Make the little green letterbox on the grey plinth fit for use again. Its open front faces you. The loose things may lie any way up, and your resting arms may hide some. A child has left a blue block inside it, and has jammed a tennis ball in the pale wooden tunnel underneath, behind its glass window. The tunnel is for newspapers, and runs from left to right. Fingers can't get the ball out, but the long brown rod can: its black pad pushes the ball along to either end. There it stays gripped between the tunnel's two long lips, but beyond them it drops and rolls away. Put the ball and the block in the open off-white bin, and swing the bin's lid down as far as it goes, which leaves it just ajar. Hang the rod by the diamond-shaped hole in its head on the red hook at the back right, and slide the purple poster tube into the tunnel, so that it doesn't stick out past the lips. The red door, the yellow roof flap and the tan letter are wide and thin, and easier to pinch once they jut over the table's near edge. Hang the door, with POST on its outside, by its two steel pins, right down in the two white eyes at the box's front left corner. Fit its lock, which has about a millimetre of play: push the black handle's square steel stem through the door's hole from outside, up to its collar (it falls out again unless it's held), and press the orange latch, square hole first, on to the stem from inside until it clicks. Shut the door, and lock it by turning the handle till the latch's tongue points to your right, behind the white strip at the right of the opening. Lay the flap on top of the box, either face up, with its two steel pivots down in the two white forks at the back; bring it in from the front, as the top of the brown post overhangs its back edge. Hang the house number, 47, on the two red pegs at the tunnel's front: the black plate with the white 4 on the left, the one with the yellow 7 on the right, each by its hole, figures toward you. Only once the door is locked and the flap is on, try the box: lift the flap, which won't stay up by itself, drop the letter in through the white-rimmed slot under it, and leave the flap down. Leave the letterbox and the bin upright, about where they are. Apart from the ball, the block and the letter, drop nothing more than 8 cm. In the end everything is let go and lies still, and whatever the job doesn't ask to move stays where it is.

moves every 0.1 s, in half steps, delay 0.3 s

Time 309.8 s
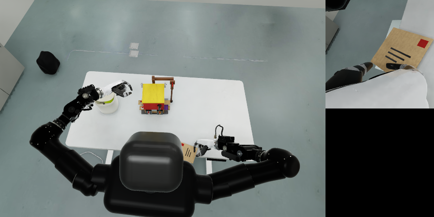C562 R542775322436562455478541589023e604674285 L455717393596524486509518598016e376684315

R506490464479528516500
R504492463477526517500
R501498466477526514500
R502504472475526512500
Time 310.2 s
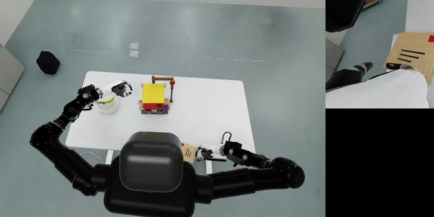C562 R543774315420546461489552585023e605675277 L455717393596524486509518598016e376684315

R500508473474526511500
R502512477473526508500
R499516480475528507500
R499518483476528505500
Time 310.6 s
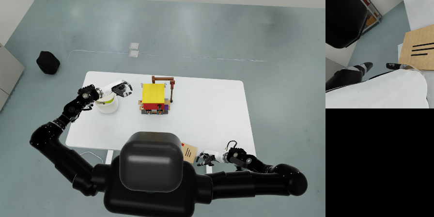C562 R543773308409531471498566576023e606676272 L455717393596524486509518598016e376684315

R498518485476528505500
R498518487478528507500
R500518489479528508500
R497516492480530507500
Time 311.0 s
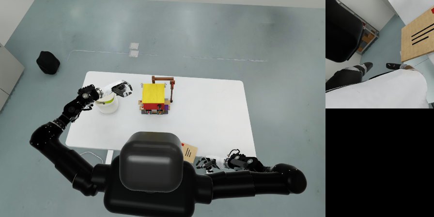C562 R543776305403521487509578562023e606677273 L455717393596524486509518598016e376684315

R497516494480530507500e503512506
R494512495482530511500
R498514496483532509500
R497516497483532509500
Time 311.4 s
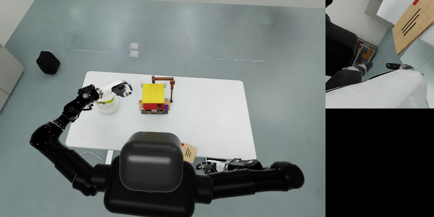C562 R542780303401516507517587546023e606678276 L455717393596524486509518598016e376684315

R496514499485532511500
R499514499485532511500
R499514501486532512500
R494512503491532513500
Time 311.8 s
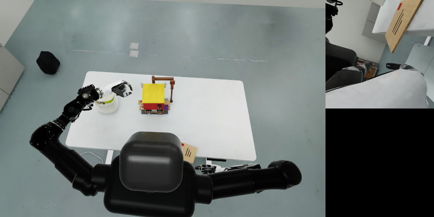C562 R542782303405510529520593531023e607681278 L455717393596524486509518598016e376684315

R494510503491532513500
R496512502488532513500
R496510504491532513500
R493508505492532515500
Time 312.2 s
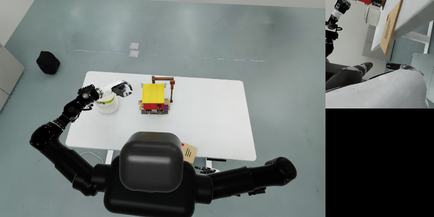C562 R542785304414506551517597518023e607687281 L455717393596524486509518598016e376684315

R494508503492530515500e502530486
R496506504492526512500e503526479
R500506503493526510500
R497502506496524510500
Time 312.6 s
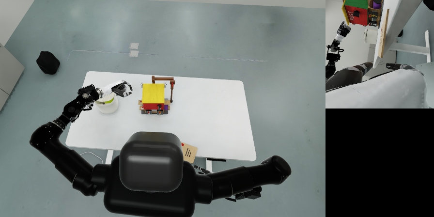C562 R541786306429502570511599508023e606693283 L455717393596524486509518598016e376684315

R494504503496518510500
R494502503496516507500e502514477
R499502504497512506500e503510473
R501502501496512504500
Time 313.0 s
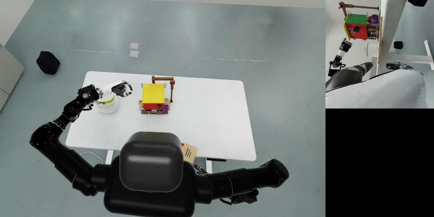C562 R541787307443500582504600503023e606698281 L455717393596524486509518598016e376684315

R503504503499506501500
hold
hold
hold
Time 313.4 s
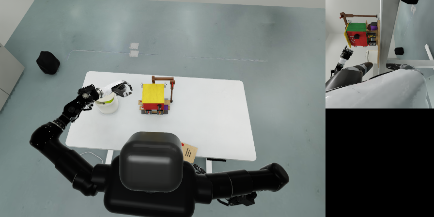C562 R541787308450500586501600500023e607700278 L455717393596524486509518598016e376684315

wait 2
R492500512499506501500
R487498520497512503500
R485496513500506503500
R489498512e502504483
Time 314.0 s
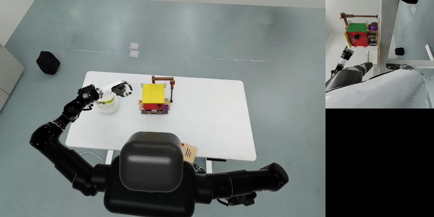C562 R541788308451500587501600501023e607700278 L455717393596524486509518598016e376684315

R491500516e502502480
R495500512
R496500507
R493500510
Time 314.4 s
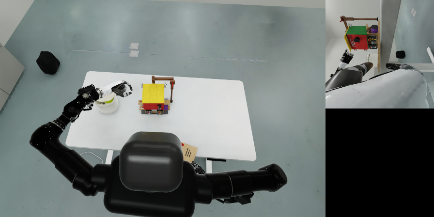C562 R538787312454499589499600501023e606702278 L455717393596524486509518598016e376684315

R491500513
R491498513e501504487
R492498509e501502482
R500500500499502501478
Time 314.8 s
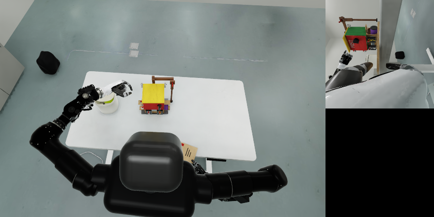C562 R538788314454500589500600500023e606702277 L455717393596524486509518598016e376684315

R500500497499500501478
hold
hold
hold
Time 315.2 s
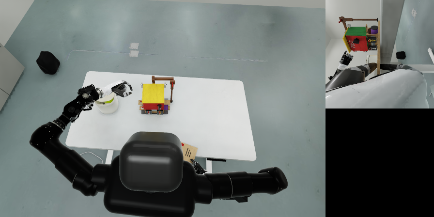C562 R536787316454499589499600501003e606703275 L455717393596524486509518598016e376684315

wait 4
R500488500 L500500497499500499540
R499476501 L500500494496500496540
R499470501 L500502492494500495540
R499470501501498501500 L498502493494500495527
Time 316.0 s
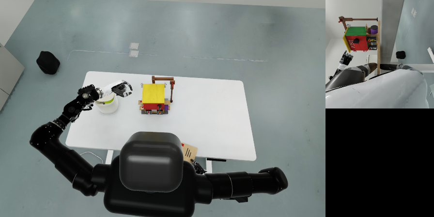C562 R536787316454499589499600500003e607702275 L455717393596524486509518598026e376684315

R499478499 L500500494496500496513
R496478502506492503500 L498500493494500495500
R492474500510484504500e504482484 L498502490491502492500
R494474503513484504500e502480483 L498504490490502491500
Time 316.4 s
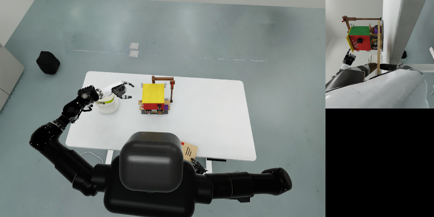C562 R536782316453499588499600501002e607698273 L455718391597520485510521597075e375684314

R499484501507490504500 L496502496494500492500
R496484504507488501500 L498502493494500492500
R493476507511484502500 L498502490490500491500
R493472510514482502500 L497502489490500491500
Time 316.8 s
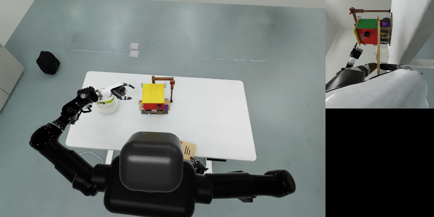C562 R534776316445491583495600507002e608694271 L455718389598514483513526596076e375685314

R495480509510486501500 L495502493493500493500
R493482513510488501500 L495502493491500492500
R492478515513484501500 L497502492491500489500
R492476517514484499500 L497504492491502489500
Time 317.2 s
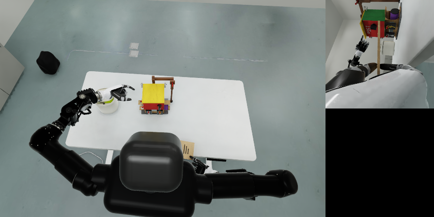C562 R533772318436484575492599514002e608692271 L455718387598507482515531594076e375685313

R494480516513488498500 L495504493491500492500
R492480515513488498500 L498504493491500492500
R491480516513486498500 L500504489491502492500
R490480520514486497500 L498504490491500492500
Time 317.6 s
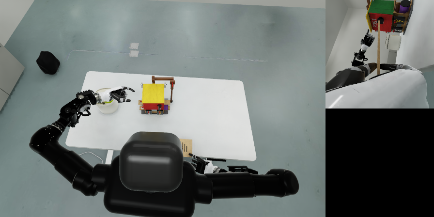C562 R531768320429478567491597521002e608690271 L455718386598499481518536592076e374686313

R490478520514486497500 L500504492491500492500
R490480520513486495500 L498504490490502491500
R490480520514486494500 L497504492490500491500
R490480520514488494500 L498504493491500492500
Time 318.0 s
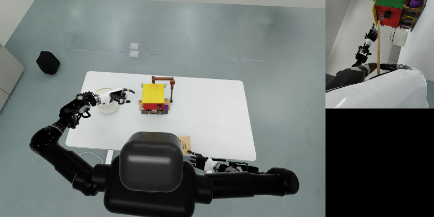C562 R529764324422474557490595529002e608689272 L455718384598491481521540589076e374687312

R490480520514488494500 L500504489491502492500
R493486513508492497500 L498504493494500495500
R492486515508492497500 L500504494494500495500
R489482517511490494500 L500502492492500490500
